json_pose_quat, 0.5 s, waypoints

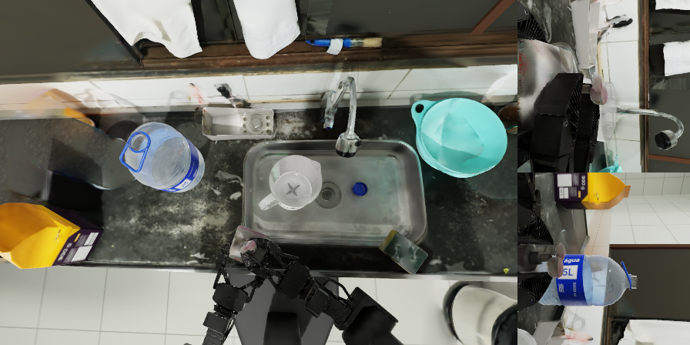R 246 81 242, 54 84 2, 84 -54 1, 32. L 244 86 192, 93 -33 -19, -33 -94 0, 80. Camera 298 -2 944, 20 8 -98, 1 -100 -8
{"right": {"position": [0.246, 0.081, 0.242], "rotation": [0.342, -0.611, -0.340, -0.628], "gripper": 0.032}, "left": {"position": [0.244, 0.086, 0.192], "rotation": [0.108, 0.761, -0.130, 0.627], "gripper": 0.080}}

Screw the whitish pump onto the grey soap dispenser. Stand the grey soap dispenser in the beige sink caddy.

{"right": {"position": [0.247, 0.081, 0.244], "rotation": [0.343, -0.610, -0.337, -0.630], "gripper": 0.062}, "left": {"position": [0.245, 0.086, 0.192], "rotation": [0.107, 0.761, -0.129, 0.627], "gripper": 0.040}}
